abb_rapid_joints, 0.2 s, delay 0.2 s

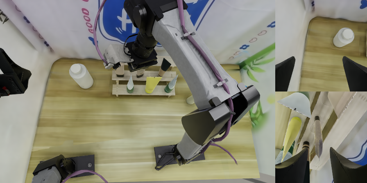R joints 21 110 113 -88 -12 -87, 344 -94 200, 0 22 -98, 94 32 7, 40. L joints 15 58 76 -52 14 9, 275 271 315, 83 -1 -55, -1 -100 1, 87. Camera 85 -20 663, 31 -9 -95, -11 -99 6
T_ROB_R: MoveAbsJ [21.2,110.1,113.0,-88.3,-11.9,-87.4], vmax, fine, tool0;
T_ROB_R: g_MoveTo 40.0;
T_ROB_L: MoveAbsJ [15.4,58.5,75.5,-51.8,13.7,8.5], vmax, fine, tool0;
T_ROB_L: g_MoveTo 87.0;

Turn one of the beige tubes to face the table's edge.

T_ROB_R: MoveAbsJ [21.1,111.9,109.5,-86.8,-11.9,-87.9], vmax, fine, tool0;
T_ROB_R: g_MoveTo 31.4;
